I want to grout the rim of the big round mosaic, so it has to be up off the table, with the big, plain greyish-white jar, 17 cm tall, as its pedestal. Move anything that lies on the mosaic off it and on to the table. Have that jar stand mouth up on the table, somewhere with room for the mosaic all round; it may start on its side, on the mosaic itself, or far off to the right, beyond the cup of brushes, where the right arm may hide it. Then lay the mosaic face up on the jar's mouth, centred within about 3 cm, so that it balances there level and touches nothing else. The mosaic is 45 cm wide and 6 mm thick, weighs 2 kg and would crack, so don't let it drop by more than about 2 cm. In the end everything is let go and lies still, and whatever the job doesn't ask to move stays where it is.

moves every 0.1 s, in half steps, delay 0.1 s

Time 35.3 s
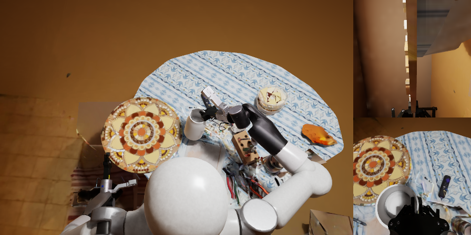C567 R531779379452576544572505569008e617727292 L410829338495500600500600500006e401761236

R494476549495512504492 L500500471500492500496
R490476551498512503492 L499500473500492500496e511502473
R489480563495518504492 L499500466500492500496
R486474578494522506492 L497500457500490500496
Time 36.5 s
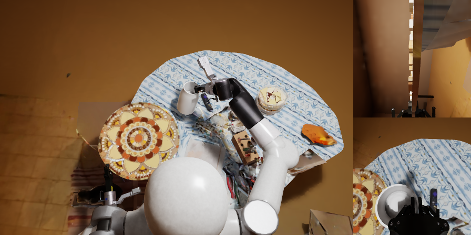C567 R526776410467580551590510542008e593726312 L411829324483498599505600503006e407762224

R462494535507504497492 L498520496501498491495
R460500526509502497492 L497520498501500491495
R450510534513504492492 L494522501503502488495e525516502
R430516535516504491492 L493526503503504488495e529520507
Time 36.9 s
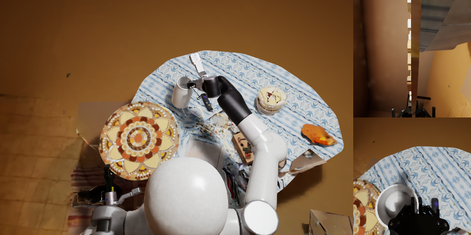C567 R518778420474577558593503538008e581725317 L410833324484495599514599507006e410766226

R452508518509502497492 L494518501500500493495
R459510514508500496492 L491514506501504496495
R462512520512500493492 L489512509503506495495
R451514515511500495492 L488512511502506497495
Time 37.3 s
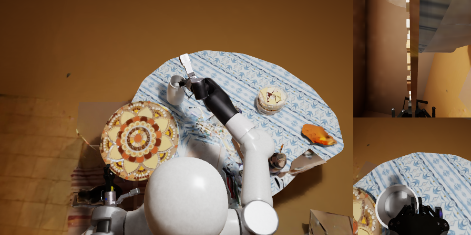C567 R509782424479574564593495536008e571726319 L410836325487494599520598509006e414768228

R458510513508500496492 L491510510502504497495
R471506511508500496492 L492508509501504498495e515510510
R476502508506500499492 L493504507501502498495e515510503
R487498505 L492504509501504498495
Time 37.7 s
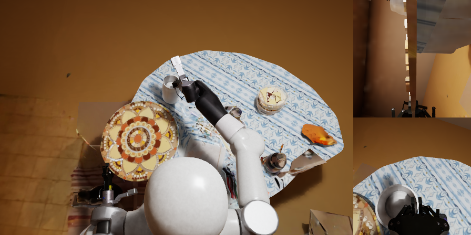C567 R502785426482571568593490536008e562727319 L408838327491492599522597509006e415770232

R495494504 L491504513503506499495
R498492503 L490502515502506501495
R498490503 L491502513502506501495
R498490503 L491502513503508499495
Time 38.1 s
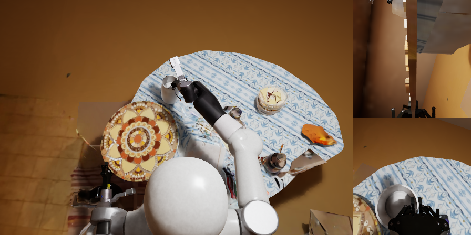C567 R501786427482571568593490536008e561727319 L407838329495491599523597510006e416771235

R498492503 L493502514503508499495
R498492503 L496502509e509506508
R498492503 L498500506e508504496
R498492503
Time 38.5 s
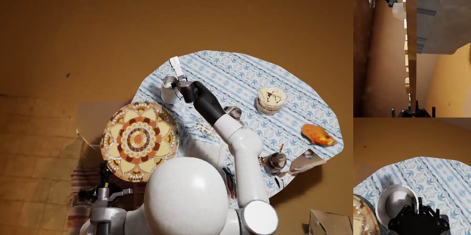C567 R501785427482571568593490536008e561727319 L405838331500490599523597510006e417772239

R498492503
R498492503
R498492503
R499494502
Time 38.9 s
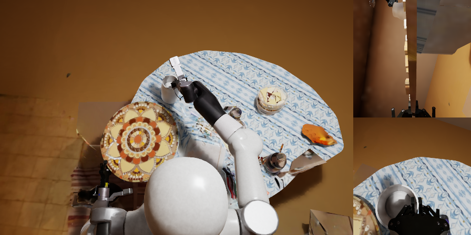C567 R501785427482571568593490536008e561727319 L405838331500490599523597510006e417772239

R499496502
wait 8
R491510492501500498492
R485518487501500496492
R479524481
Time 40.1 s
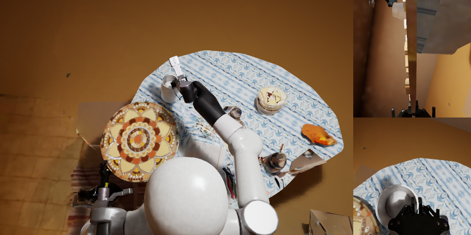C567 R500785427482570569593489535008e561728319 L405838331500490599523597510006e417772239

R484522484
R492522490
R496520492499500497492
R497520493
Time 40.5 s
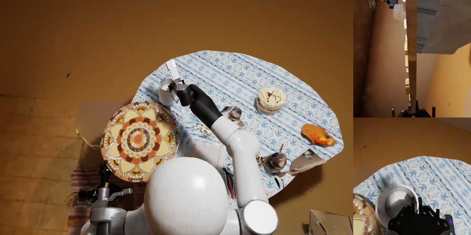C567 R497788424483570569593488535008e559729318 L405838331500490599523597510006e417772239

R498520496
R498520496
R501516496
R501510496
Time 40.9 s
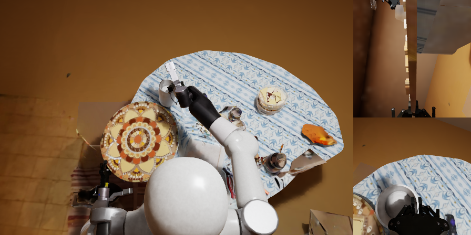C567 R497791424483570569593488535008e558730318 L405838331500490599523597510006e417772239

R501508498
R501506498
R501506498
R499504497
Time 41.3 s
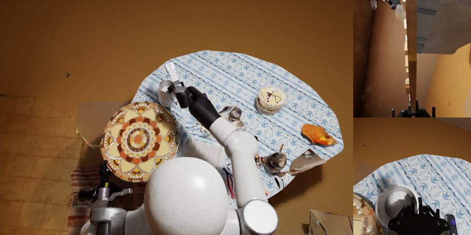C567 R497792424483570569593488535008e558731318 L405838331500490599523597510006e417772239

R499504497
R501504498
R501504498
R501504498
R501504498
R501504498
R501504498
R499504497
R501504498500500500532
R501504498500500500532
R502504497498500499526
R502506497498500499508
R502506497
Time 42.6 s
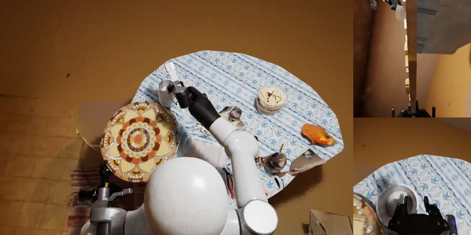C567 R496791424483570569593488535038e558731318 L405838331500490599523597510006e417772239

R502506497
R504506498
R504506498
R506458487501498498500
R510412475503498495500
R516408477512494486500
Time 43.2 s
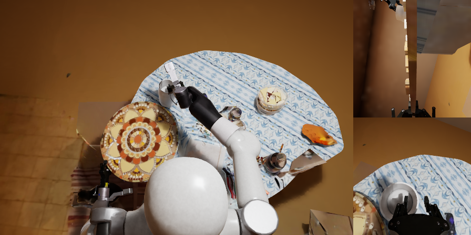C567 R497786422484570569592486536039e561730318 L405838331500490599523597510006e417772239

R515432474518488476500
R516458472520484470500
R515466474521484468500
R516470477521486468500
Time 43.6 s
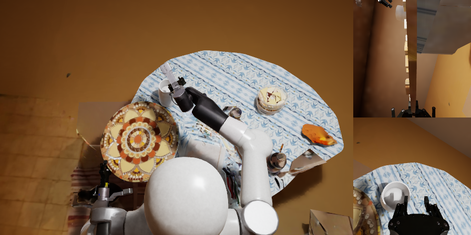C567 R499772417489562577585466540039e570726319 L405838331500490599523597510006e417772239

R516470477520486470500
R516470477520486470500
R517472475520484470500
R514480476522482471500e535492495
